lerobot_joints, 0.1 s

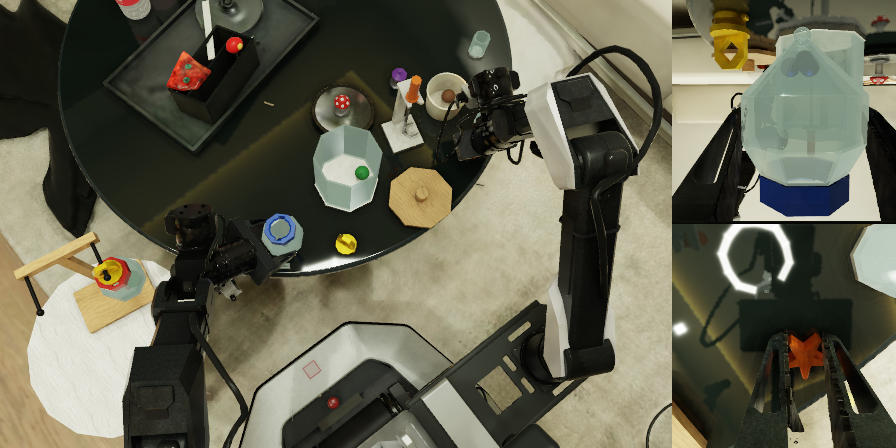R joints -24 134 -64 4 1 -2, 374 -500 15, 25 -10 -96, -38 -93 0, 17. L joints -35 155 -117 11 -42 -141, 423 -88 96, 1 -82 -57, 100 2 0, 66. Camera 167 -18 992, 23 -17 -96, -59 -81 0
{"right_j1.pos": -24.3, "right_j2.pos": 133.8, "right_j3.pos": -64.0, "right_j4.pos": 3.8, "right_j5.pos": 0.6, "right_j6.pos": -2.0, "right_grip.pos": 17, "left_j1.pos": -35.2, "left_j2.pos": 155.0, "left_j3.pos": -117.0, "left_j4.pos": 11.3, "left_j5.pos": -42.2, "left_j6.pos": -140.7, "left_grip.pos": 65}

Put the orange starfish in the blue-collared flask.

{"right_j1.pos": -23.6, "right_j2.pos": 127.9, "right_j3.pos": -66.0, "right_j4.pos": 11.9, "right_j5.pos": 1.1, "right_j6.pos": -2.8, "right_grip.pos": 2, "left_j1.pos": -35.2, "left_j2.pos": 155.0, "left_j3.pos": -117.0, "left_j4.pos": 11.3, "left_j5.pos": -42.2, "left_j6.pos": -140.7, "left_grip.pos": 51}
